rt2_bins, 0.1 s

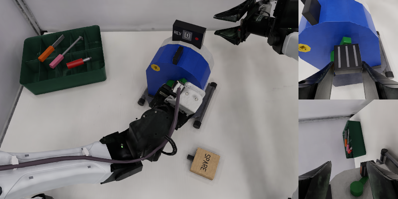R 576 -170 190, 60 76 -24, -12 -21 -97, 59. L 299 -27 203, 90 -42 -14, -45 -84 -31, 41. Camera -3 6 703, 50 7 -86, 4 -100 -5

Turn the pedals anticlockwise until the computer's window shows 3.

0 128 128 128 128 128 128 75 131 134 128 120 132 129 255
